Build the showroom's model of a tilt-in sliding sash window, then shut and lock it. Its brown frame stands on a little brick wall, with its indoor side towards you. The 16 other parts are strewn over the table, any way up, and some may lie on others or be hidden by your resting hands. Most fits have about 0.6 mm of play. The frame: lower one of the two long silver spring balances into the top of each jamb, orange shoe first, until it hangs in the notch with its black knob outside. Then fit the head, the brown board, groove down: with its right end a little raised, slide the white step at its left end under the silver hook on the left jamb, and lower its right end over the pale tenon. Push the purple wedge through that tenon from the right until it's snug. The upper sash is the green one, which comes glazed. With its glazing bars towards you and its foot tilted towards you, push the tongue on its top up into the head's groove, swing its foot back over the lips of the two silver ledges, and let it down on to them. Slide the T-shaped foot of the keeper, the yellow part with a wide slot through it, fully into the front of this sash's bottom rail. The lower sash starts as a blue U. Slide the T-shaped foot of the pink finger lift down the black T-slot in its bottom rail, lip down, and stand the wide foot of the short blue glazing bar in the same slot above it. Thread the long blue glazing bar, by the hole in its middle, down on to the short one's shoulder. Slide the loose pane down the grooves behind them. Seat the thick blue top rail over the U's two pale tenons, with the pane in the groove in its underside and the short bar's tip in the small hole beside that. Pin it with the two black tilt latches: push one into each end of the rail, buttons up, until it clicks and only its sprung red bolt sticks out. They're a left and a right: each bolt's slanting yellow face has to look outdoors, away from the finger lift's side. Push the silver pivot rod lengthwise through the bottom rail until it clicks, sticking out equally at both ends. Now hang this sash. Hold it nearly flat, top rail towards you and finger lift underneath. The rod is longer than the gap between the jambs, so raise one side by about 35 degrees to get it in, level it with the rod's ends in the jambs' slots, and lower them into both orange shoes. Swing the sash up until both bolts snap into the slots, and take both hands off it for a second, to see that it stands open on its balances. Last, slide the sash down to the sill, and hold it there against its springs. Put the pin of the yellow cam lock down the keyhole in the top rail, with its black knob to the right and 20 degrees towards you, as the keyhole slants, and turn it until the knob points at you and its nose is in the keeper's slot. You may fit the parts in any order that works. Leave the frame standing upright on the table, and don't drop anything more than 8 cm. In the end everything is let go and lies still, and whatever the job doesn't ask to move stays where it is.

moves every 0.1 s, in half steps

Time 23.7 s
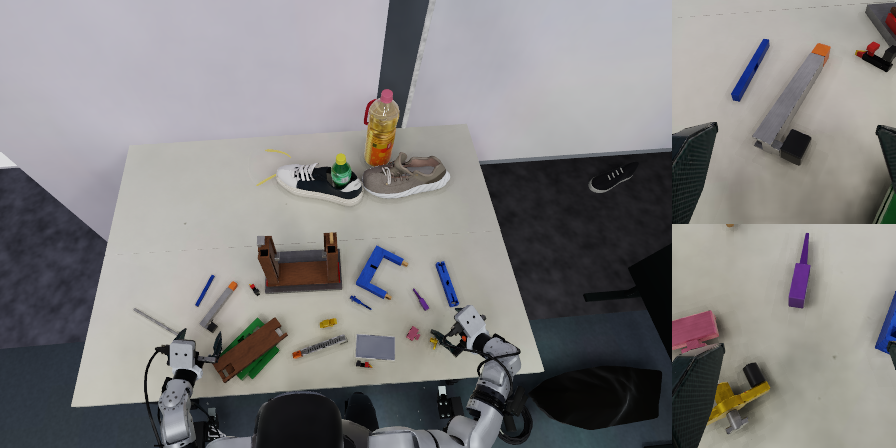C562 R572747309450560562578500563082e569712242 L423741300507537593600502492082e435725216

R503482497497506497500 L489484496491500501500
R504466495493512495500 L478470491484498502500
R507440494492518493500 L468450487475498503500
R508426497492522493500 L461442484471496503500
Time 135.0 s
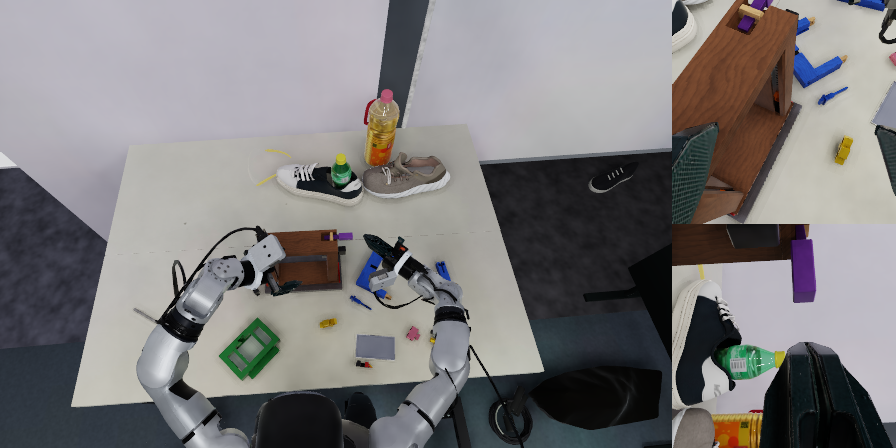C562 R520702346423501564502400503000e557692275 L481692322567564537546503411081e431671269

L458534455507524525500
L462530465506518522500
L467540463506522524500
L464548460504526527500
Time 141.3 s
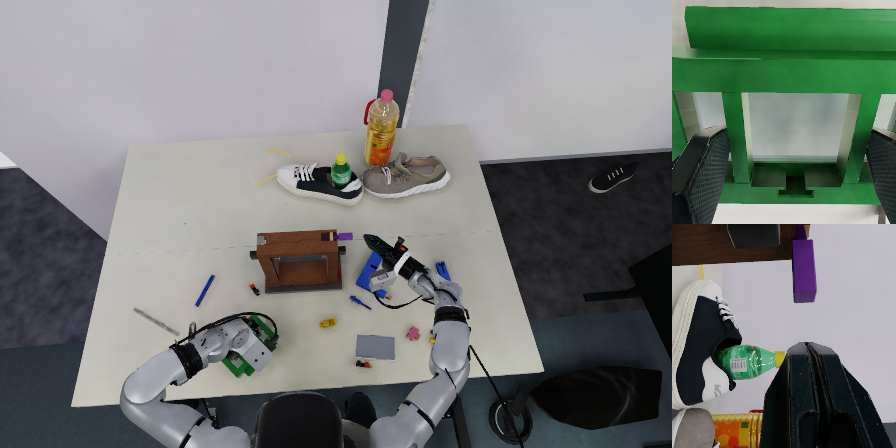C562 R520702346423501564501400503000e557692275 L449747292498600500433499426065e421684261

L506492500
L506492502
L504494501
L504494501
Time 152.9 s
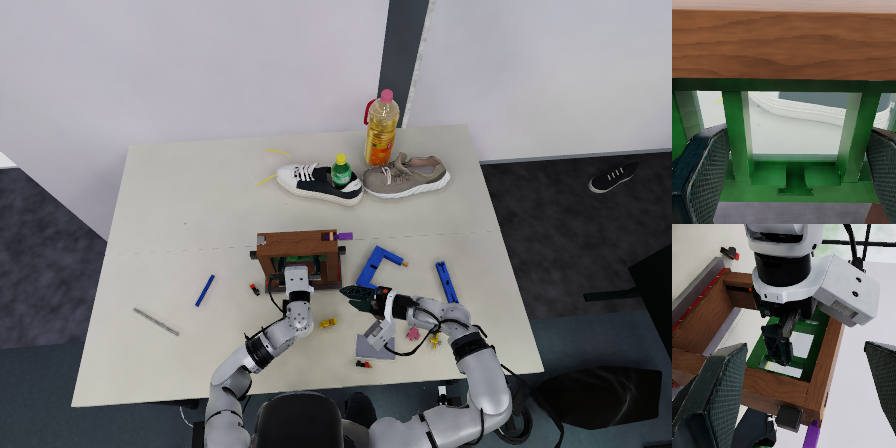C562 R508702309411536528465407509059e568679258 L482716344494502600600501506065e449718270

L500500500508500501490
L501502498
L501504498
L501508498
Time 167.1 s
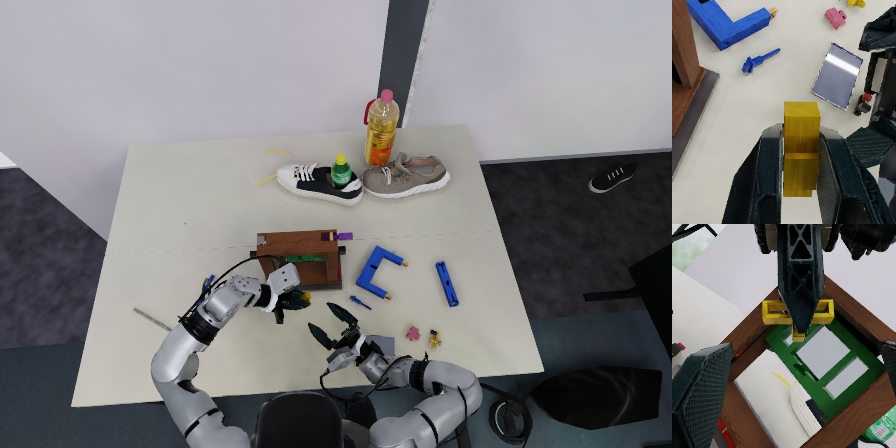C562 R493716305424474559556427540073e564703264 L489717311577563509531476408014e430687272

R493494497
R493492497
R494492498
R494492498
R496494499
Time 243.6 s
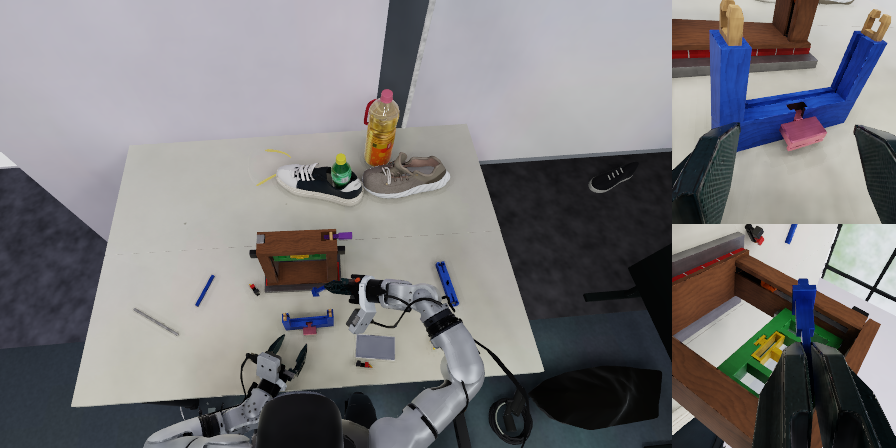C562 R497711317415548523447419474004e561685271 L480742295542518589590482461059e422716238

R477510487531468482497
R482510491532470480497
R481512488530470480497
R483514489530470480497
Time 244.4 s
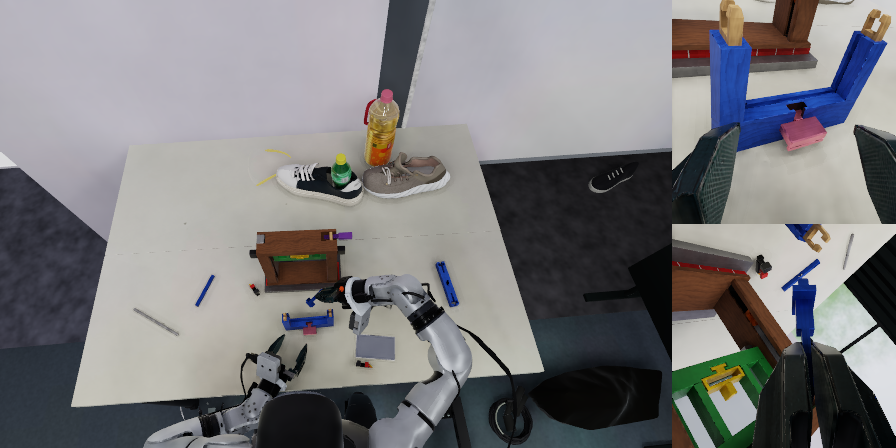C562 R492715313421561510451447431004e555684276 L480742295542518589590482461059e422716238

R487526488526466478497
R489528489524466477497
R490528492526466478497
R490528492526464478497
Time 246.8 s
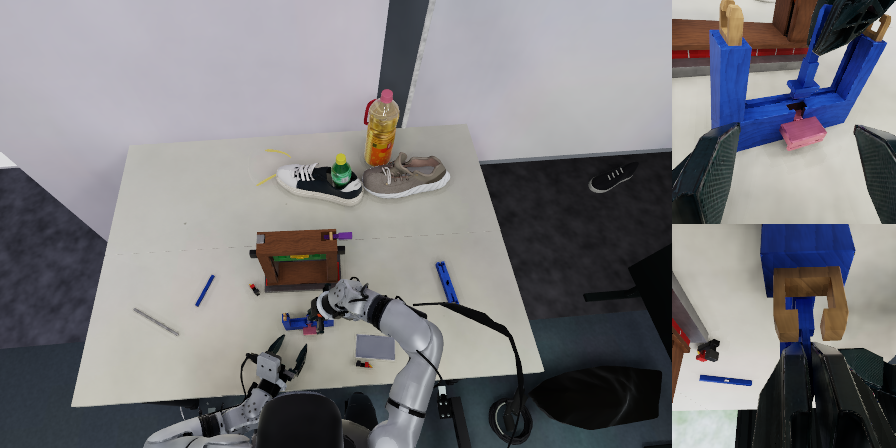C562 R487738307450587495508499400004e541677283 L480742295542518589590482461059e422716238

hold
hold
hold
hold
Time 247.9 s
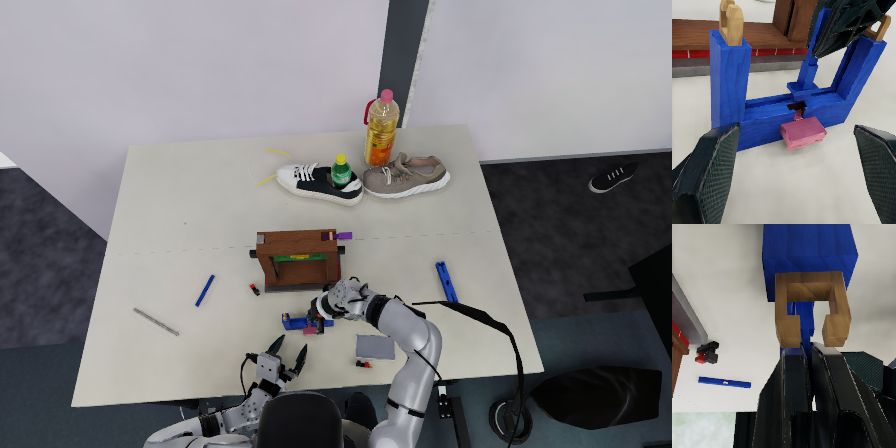C562 R487738307451587496509500400004e540676283 L480742295542518589590482461059e422716238

R499506497
R501508498
R501508496e491488501
R501506496e492488499
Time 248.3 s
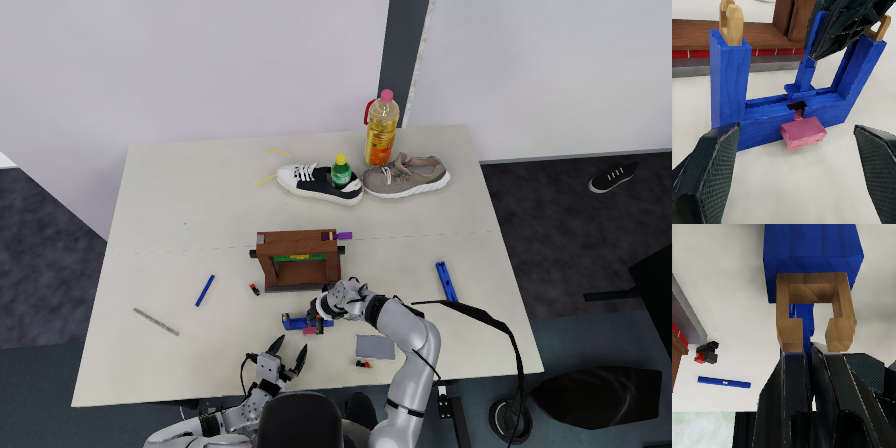C562 R486739307451587496509501400004e539675283 L480742295542518589590482461059e422716238

R503504497
R504504500
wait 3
R501504498
R501504498
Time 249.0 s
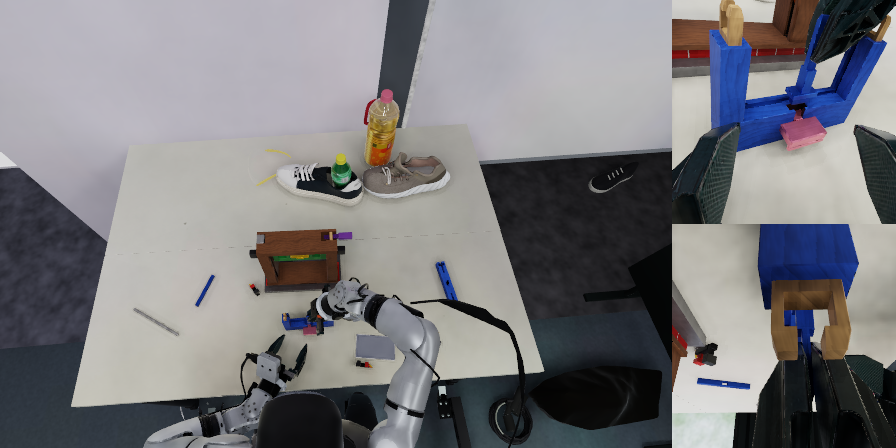C562 R487739307451587496509500400004e539675283 L480742295542518589590482461059e422716238

R500504500
R501504498
R501506498e487488499
R500504500e486486498
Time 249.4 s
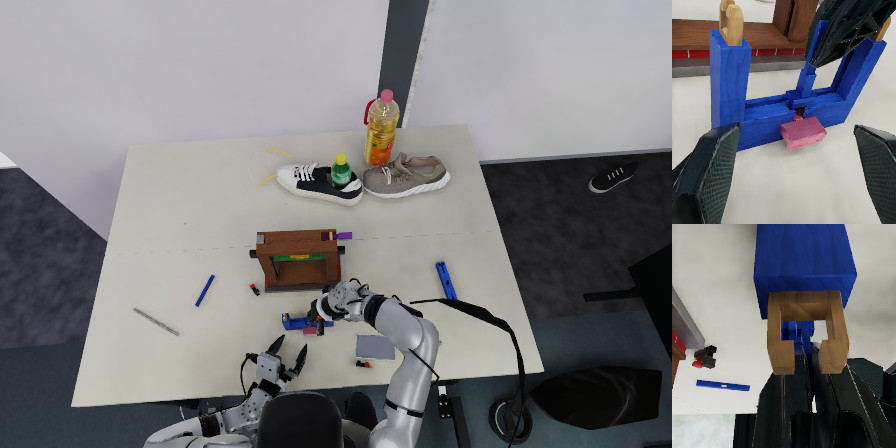C562 R487740306451587495509500400004e538674283 L480742295542518589590482461059e422716238

R502504501
R501504503
R500504500
R500504500
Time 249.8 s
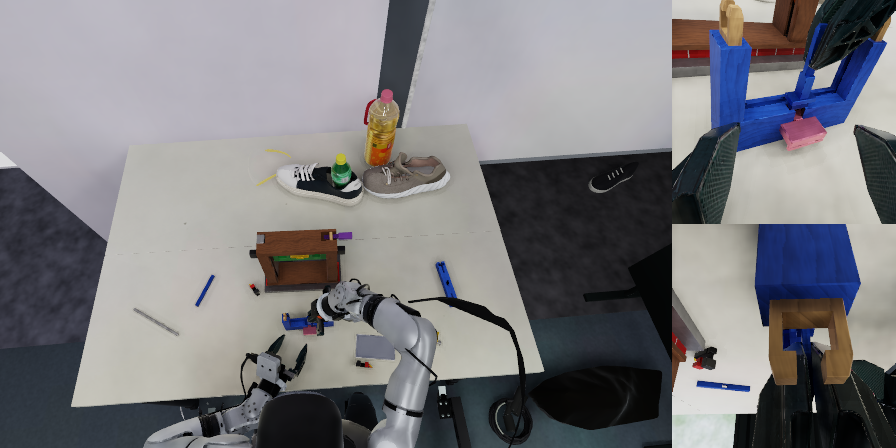C562 R487741307451587495509500400004e537673283 L480742295542518589590482461059e422716238

R500506500
R500508500e487492499
R502506501e487490499
hold
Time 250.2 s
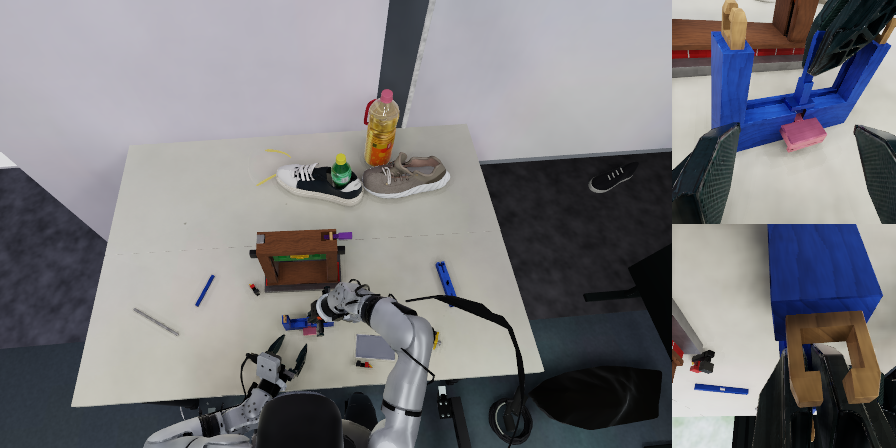C562 R487742306451587495509499400004e535673283 L480742295542518589590482461059e422716238

hold
hold
hold
R500504500
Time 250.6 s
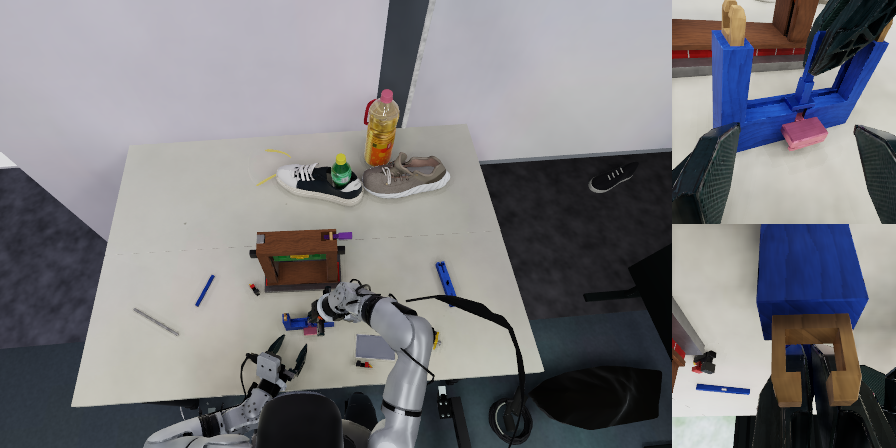C562 R487742306451587495509499400004e535673283 L480742295542518589590482461059e422716238

R501508498
R501508498
R501506498
R501506498
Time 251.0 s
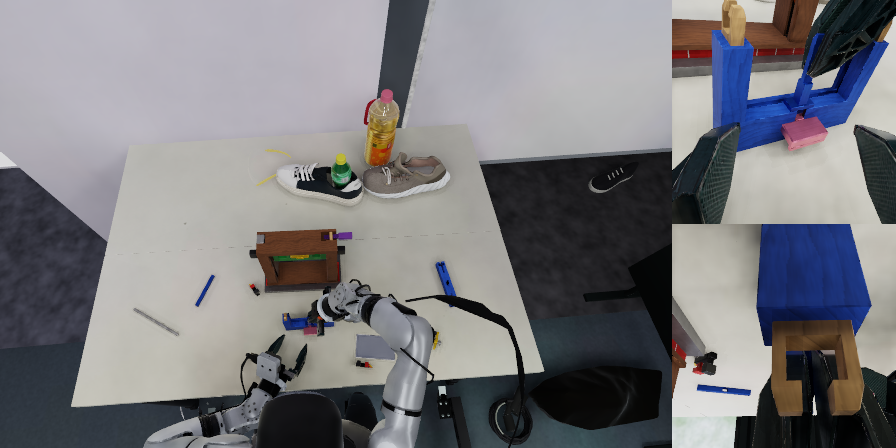C562 R487742307451587496509500400004e535673283 L480742295542518589590482461059e422716238

R501504498
R501504498
R501504498
R501504498
R501504498
R501504498
R501504498
R501504498
R501504498
hold
R501502498
R500500500
R500500500500500500518
R500500500500500500518
R500500500500500500512
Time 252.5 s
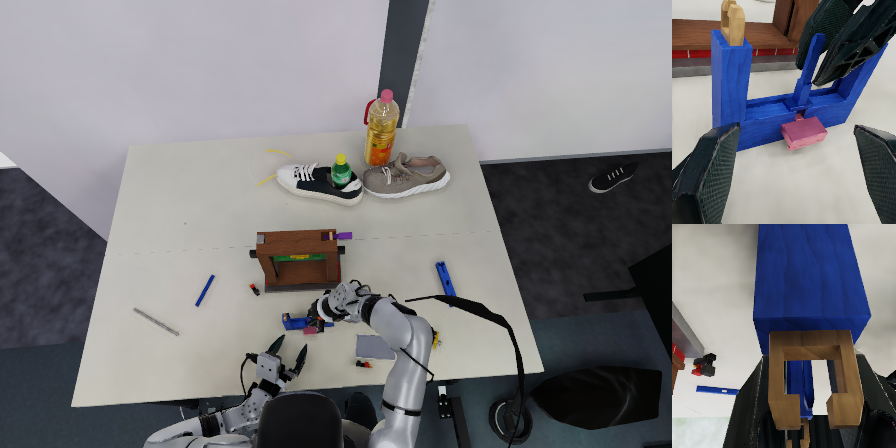C562 R487743306450587495508499400019e535673283 L480742295542518589590482461059e422716238

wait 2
R499496502
R499496502
R512476503
R525458503
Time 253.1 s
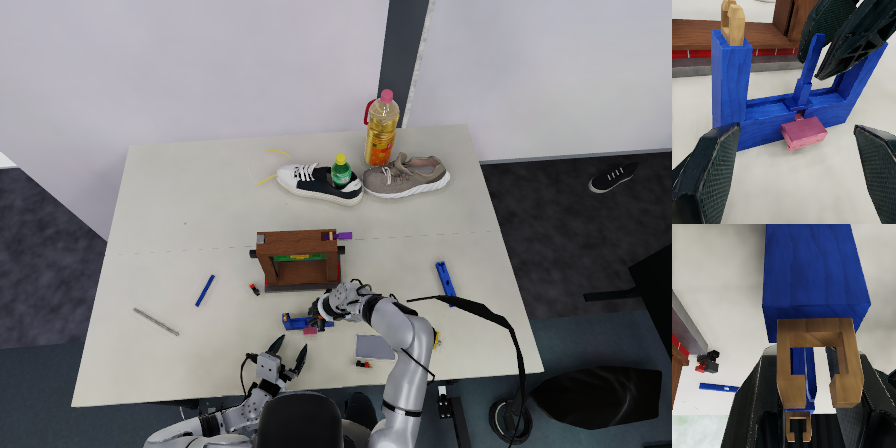C562 R488740307450587496508500400020e536672283 L480742295542518589590482461059e422716238

R532448500
R534450496
R521470496 L473502508494500504477
R509490495 L446506517488500508477
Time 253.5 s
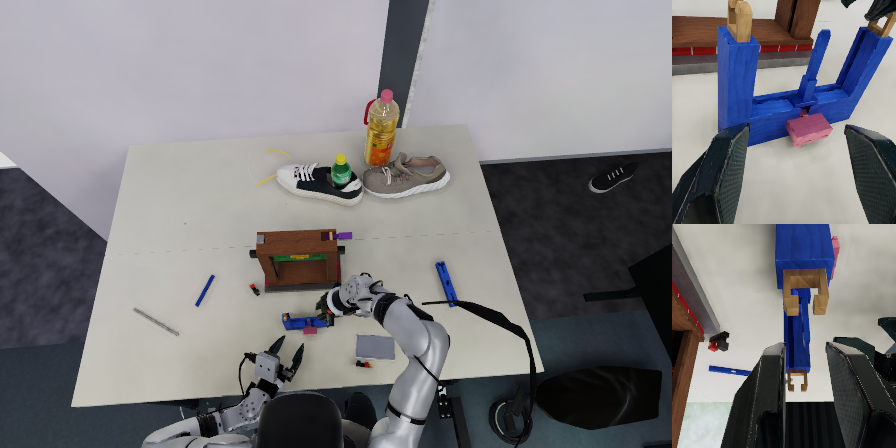C562 R492732308450586497508501400020e540667280 L477743295542521588591483461043e421714239

R501500496 L428504525485498511487
L426502528485498509500
L434502525486500507500
L431502526486498507500
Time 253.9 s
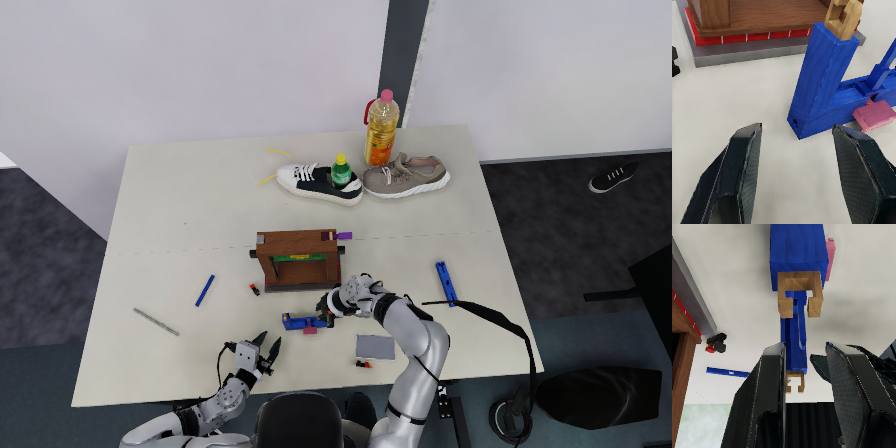C562 R492733307450587496508500400020e540667280 L465744299540532586591486462036e416703239

L425504530487498510500
L423504531487498512500
L421506531487498512500
L416506531486498514500
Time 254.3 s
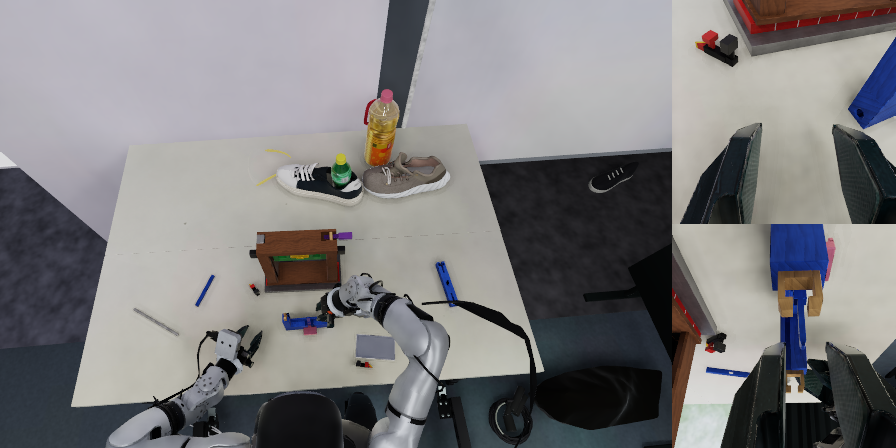C562 R492732307450587496508500400020e540667280 L453746303539542582592488463036e414695240

L416506531486496514500
L415504530486496514500
L412504531486496514500
L412502531488496514500
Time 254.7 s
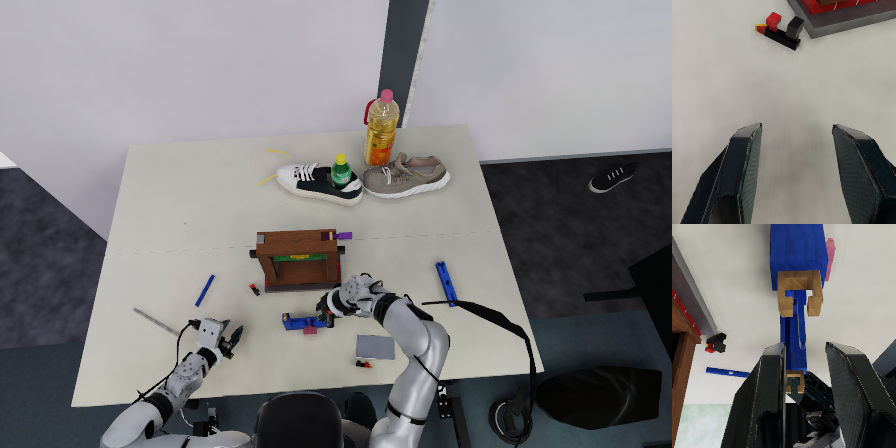C562 R492732307450587496508500400020e540667280 L440748307536553577593491463036e413691241

L409502533488496514500
L405500533488496514500
L403498532488494514500
L413498528488494514500
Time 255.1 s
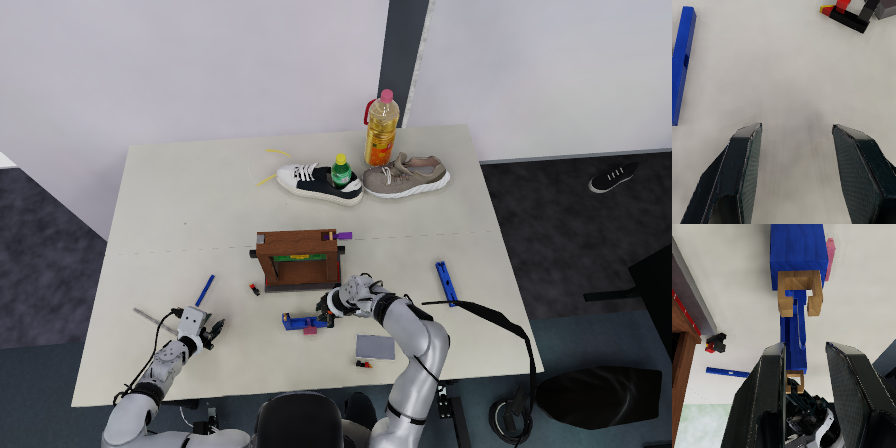C562 R492732307450587496508500400020e540667280 L427749311532562572593494463036e414691243

L421496524490494513500
L431494522493496512500
L441492519496496511500
L453490516497496507500
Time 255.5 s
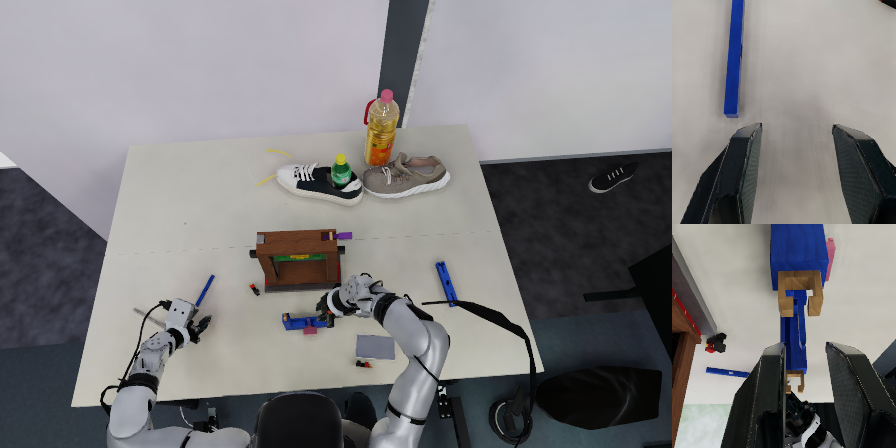C562 R492732307450587496508500400020e540667280 L419750313529568568593496464036e415693246

L460490514499496508500
L462490513500496506500
L465490512500496506500
L463490511500494506500
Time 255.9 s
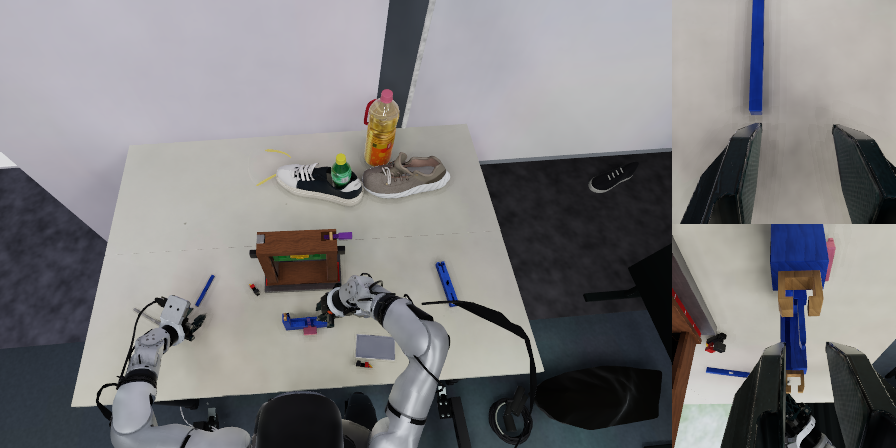C562 R492732307450587496508500400020e540667280 L415751314528570566593497464036e415694248

L465488512500496506500
L467488513500496506500
L470488510501496507500
L475488507502494505500e500506500
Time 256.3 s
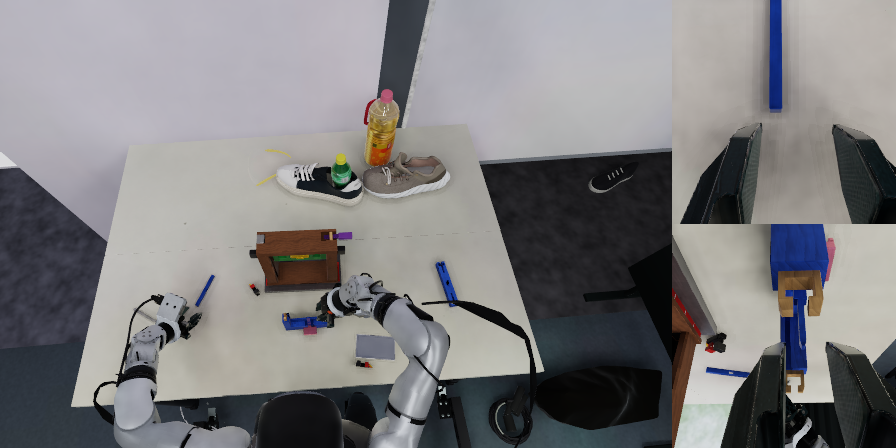C562 R492732307450587496508500400020e540667280 L413751315527571565593498463036e416694250

L480488507503496503500
L481484510506496502500
L482482512506496502500
L485484509506494502500
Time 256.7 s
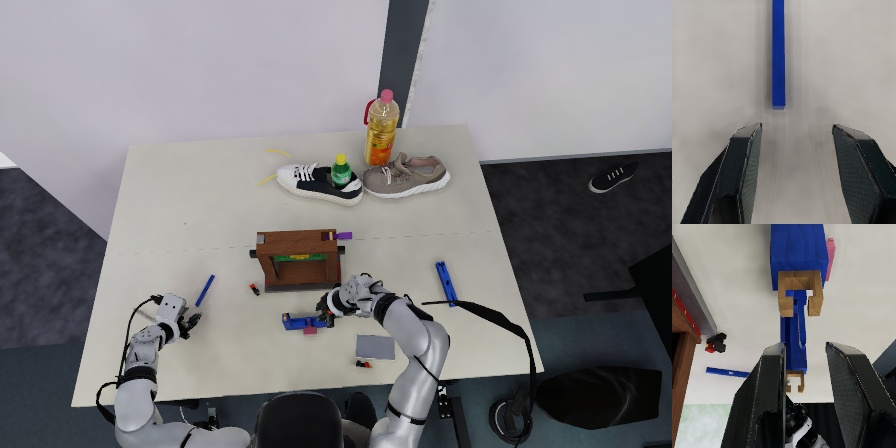C562 R492732307450587496508500400020e540667280 L412751315527572564593498463036e416695249

L485486509504494501500
L489486506
L490492503
L497494503
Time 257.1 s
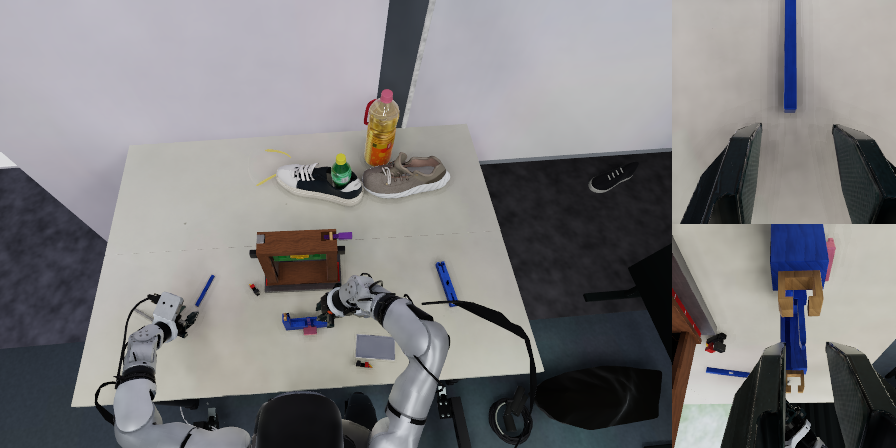C562 R492732307450587496508500400020e540667280 L411750316525571565594499465036e416695249

L497496501
hold
hold
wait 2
L505512515500500500494
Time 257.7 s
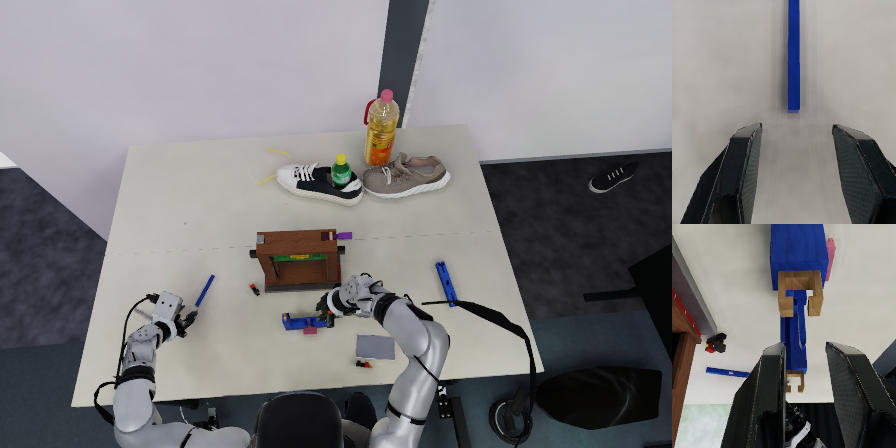C562 R492732307450587496508500400020e540667280 L410749316525571566594499466035e416695250

L510524528500500500494
L508530529
L501532518
L498526514
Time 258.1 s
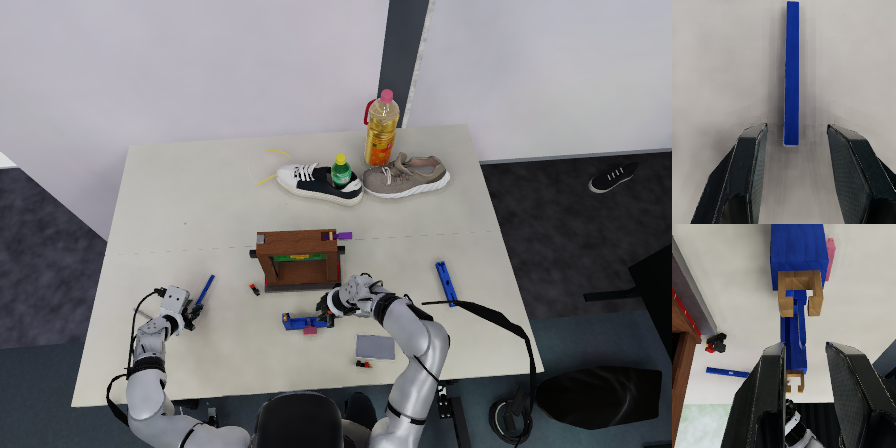C562 R492732307450587496508500400020e540667280 L413753321525570567594498466031e419700255

L500524515
L500520511
L500516506
L499510502
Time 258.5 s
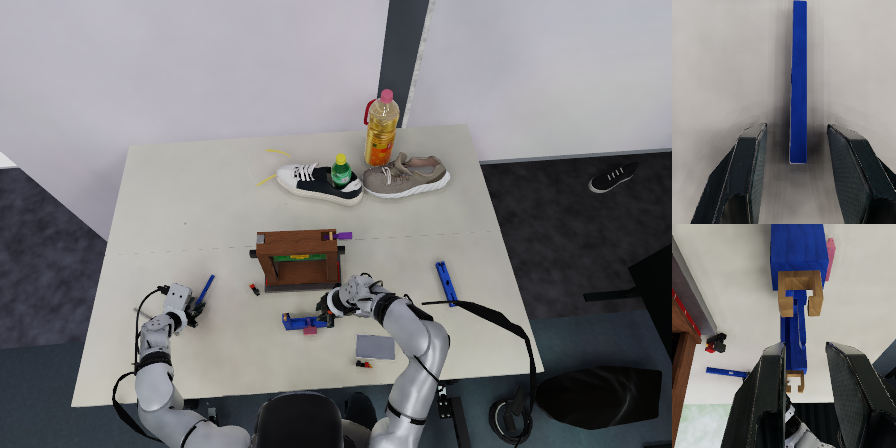C562 R492732307450587496508500400020e540667280 L413756324525570567594498467031e421702258

L502508501
L503506499
L504506500
L504504500499504502469
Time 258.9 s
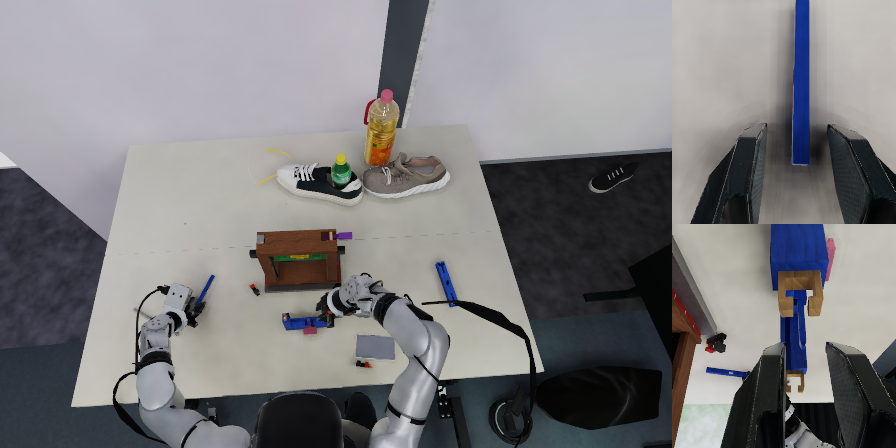C562 R492732307450587496508500400020e540667280 L413756324524570567594499467024e422702259

L504506500497504501469
L503504499497502501484
L501504498497500501493
L501504496500500500493
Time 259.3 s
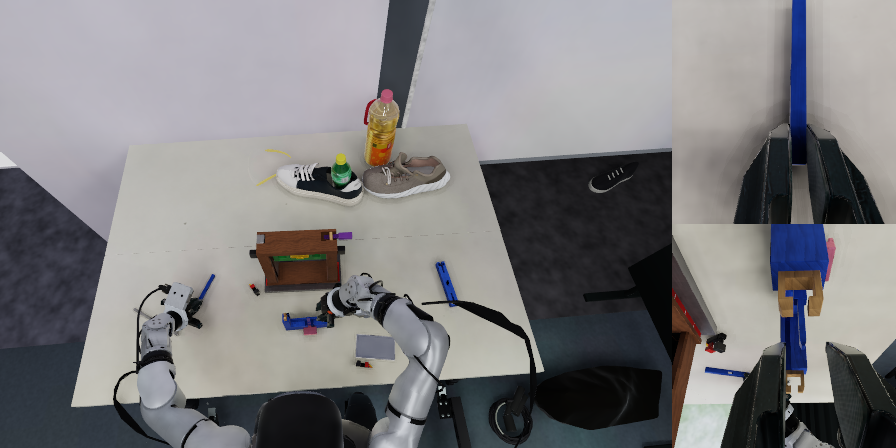C562 R492732307450587496508500400020e540667280 L413756324525571566594499466008e422702259

L500504496500500500493
L499490497
L499476497
L501456498
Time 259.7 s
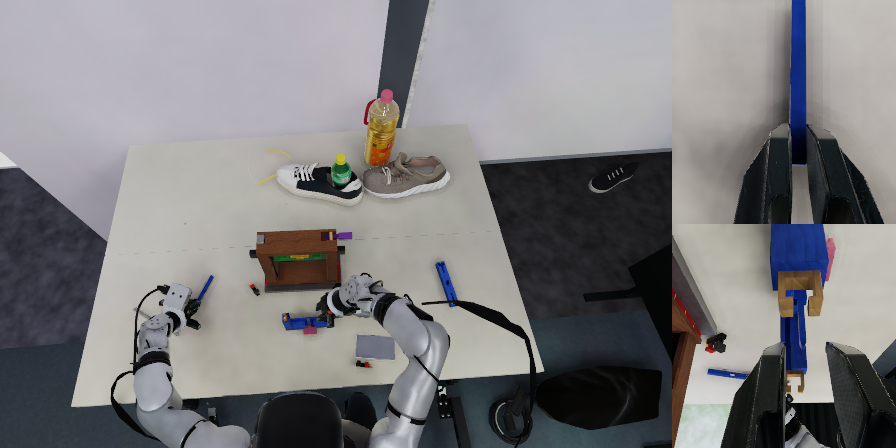C562 R492732307450587496508500400020e540667280 L412755323524572565594500465007e421701258

L505442504
L510456508
L511476509
L507488509
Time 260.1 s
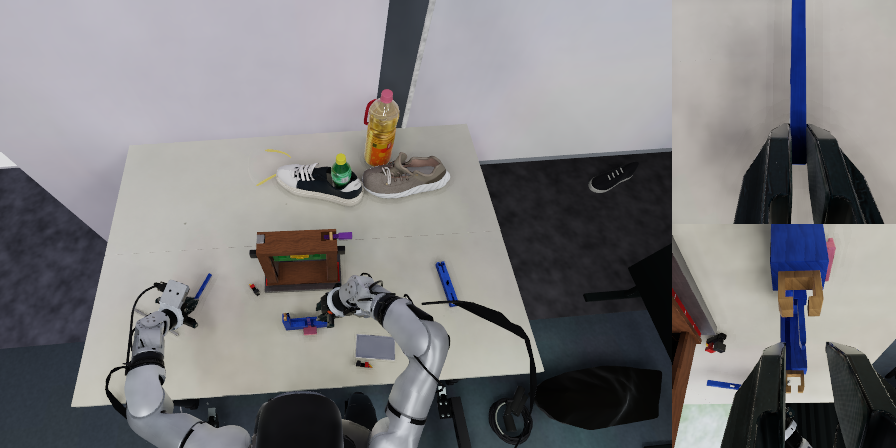C562 R492732307450587496508500400020e540667280 L413750322524573564594500465007e419697256

L503488510
L501488509
L503488508
L503490508
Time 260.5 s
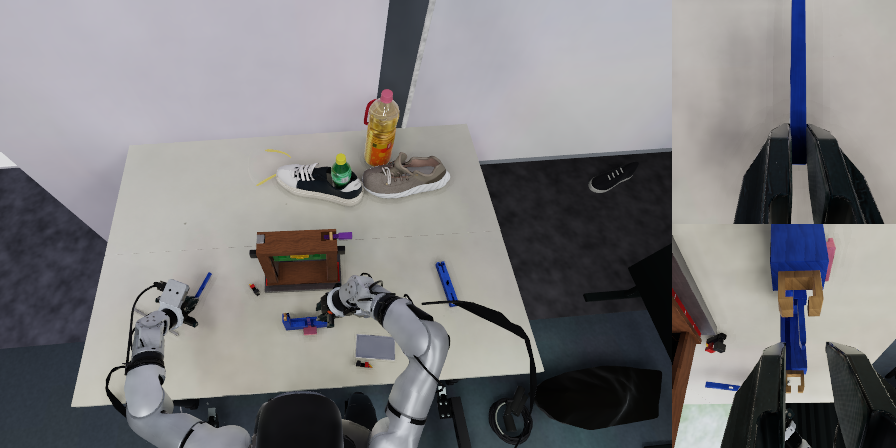C562 R492732307450587496508500400020e540667280 L413749323525572565594499465007e419697256

L500494504
L499496504
hold
hold
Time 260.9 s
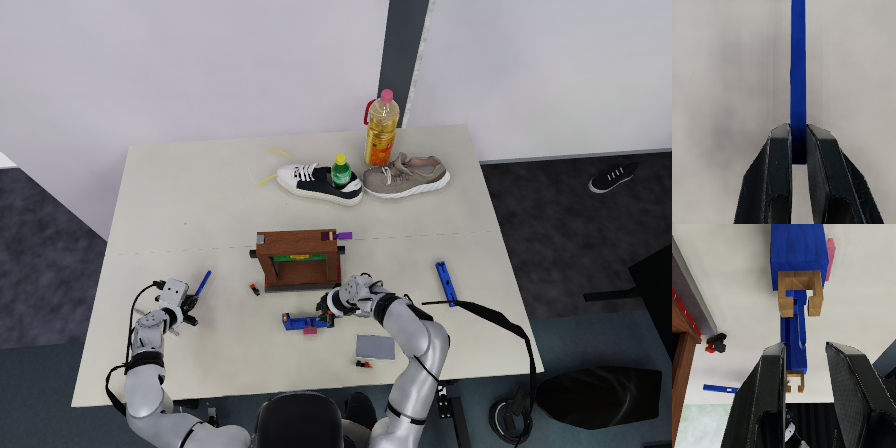C562 R492732307450587496508500400020e540667280 L413748324525571566594499466007e419697256

hold
hold
R503496499497512503518
R504490500491522505518
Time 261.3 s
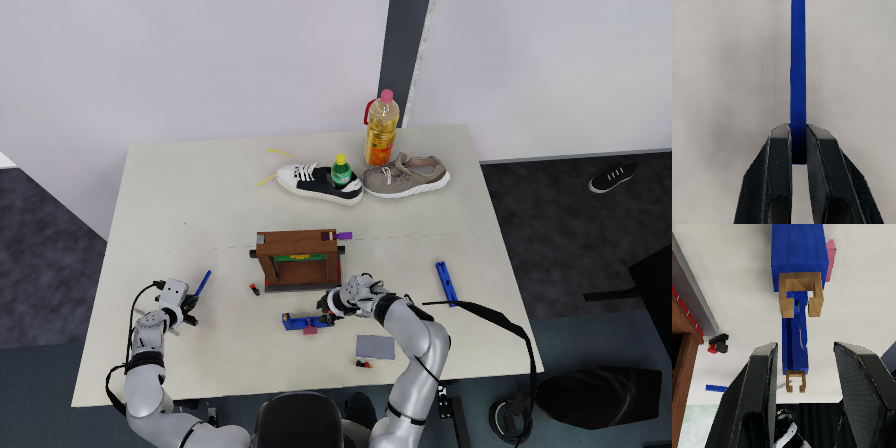C562 R493732307450587497505499400032e541666279 L413748324525571566594499466007e419697256

R506484496486534507509
R506482496484540509500
R507480494481542510500
R505482493481542510500
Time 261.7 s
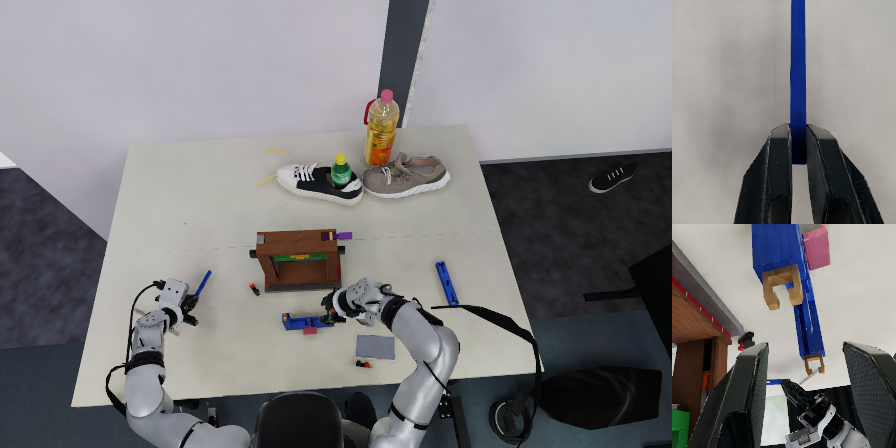C562 R495729307446584502482491402037e544664277 L413748324525571566594499466007e419697256

R502480494481542510500
R502480494481542510500
R502480494481542510500
R505482493481544510500
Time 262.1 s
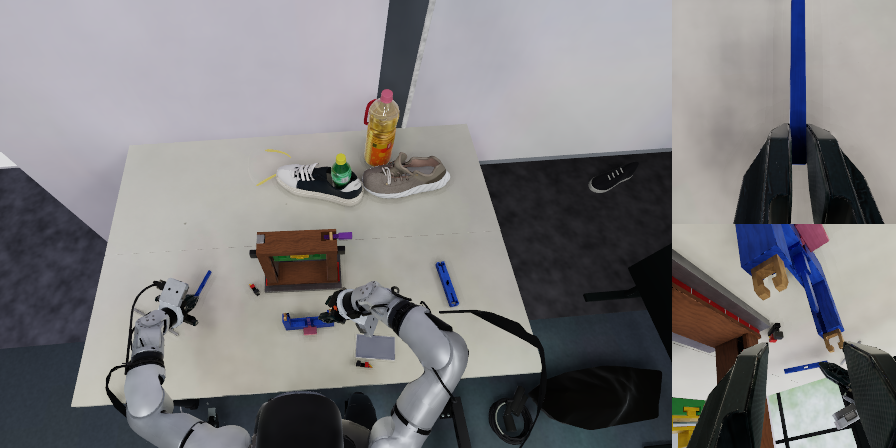C562 R496725308444582509457481411037e547662274 L413748324525571566594499466008e419697256

R503482493481542510500
R503482493480542511500
R503482493480542511500
R506482491480542511500
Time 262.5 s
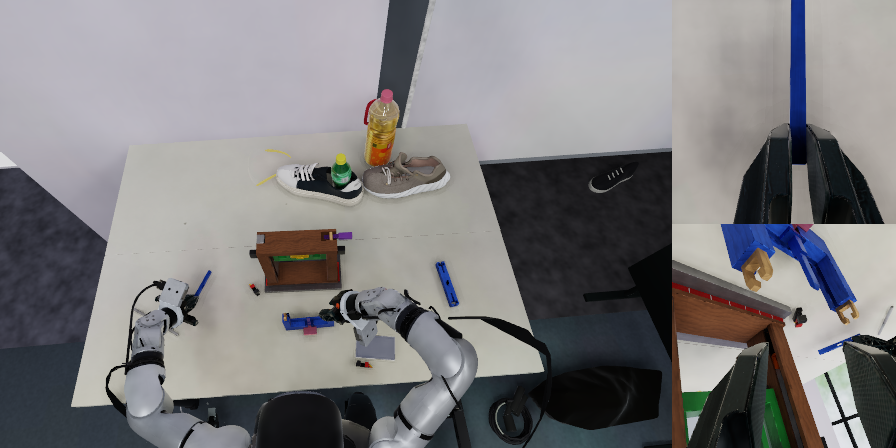C562 R497721308443580517438471428037e550661271 L413748324525571566594499466008e419697256

R506482491481542510500
R507484492479544509500
R506486491479544509500e521506485
R507486492478542511500e523508486
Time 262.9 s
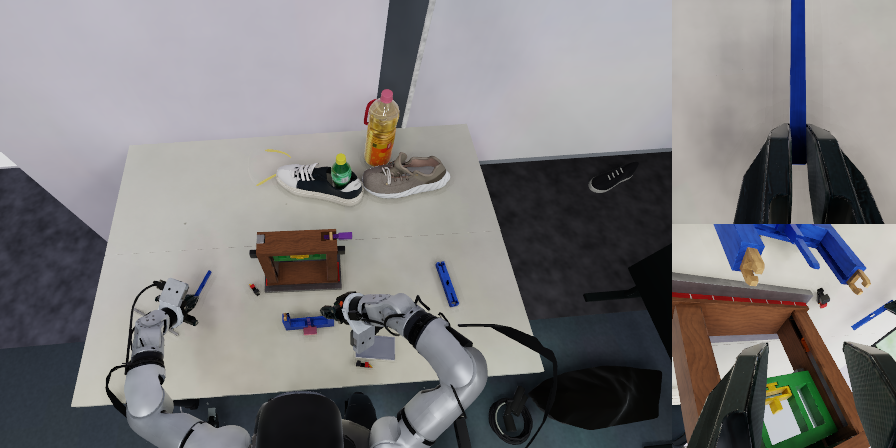C562 R499718308445580525422462450037e553660267 L413748324525571566594499466008e419697256

R503482493480540511500
R501482492481540510500
R501482492481542510500
R505484493480544511500
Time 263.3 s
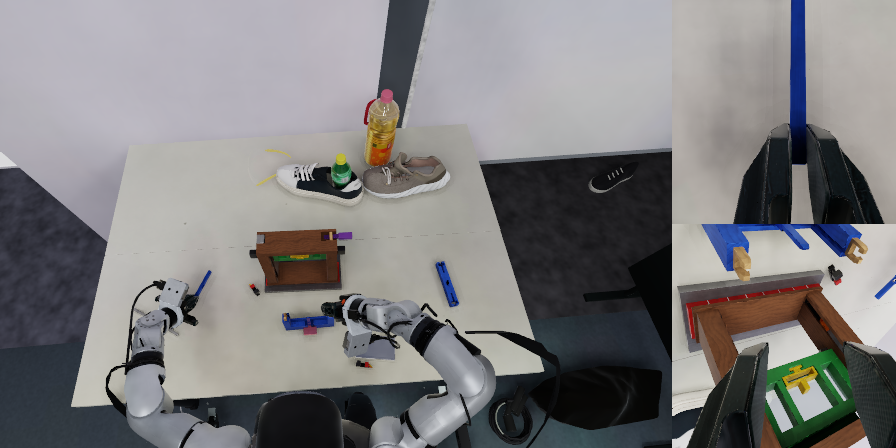C562 R500714307447579530416455471037e555660265 L413748324525571566594499466008e419697256

R509486495478544511500
R509486495478544511500
R509488495479544509500
R509488495481544510500
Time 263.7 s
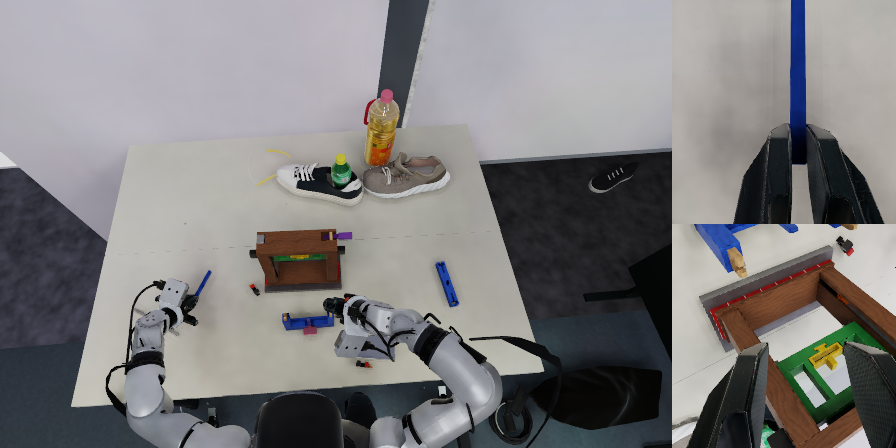C562 R501710307451580536414449498037e557659262 L413748324525571566594499466008e419697256

R509488495481544510500
R510488496479544509500e509504493
R510488496479544509500e507504494
R506484496480544511500
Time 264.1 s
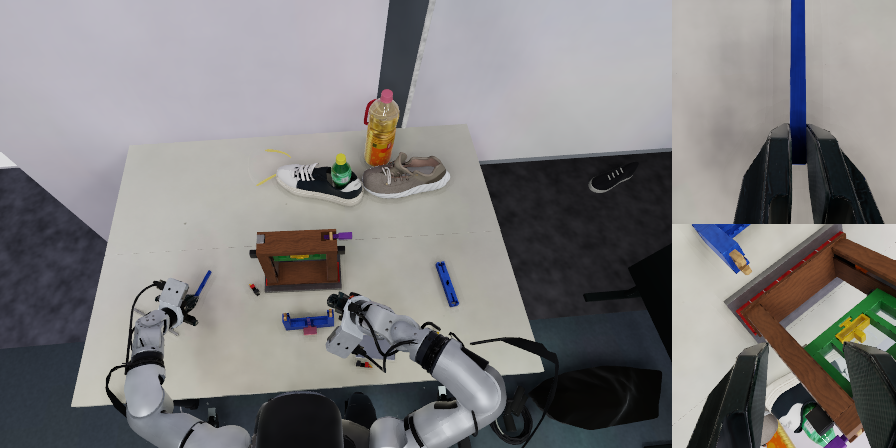C562 R504707307459582540421446529037e558659260 L413748324525571566594499466008e419697256

R507482494483544510500
R509484495481544510500
R509486495481542510500
R510486496481542510500
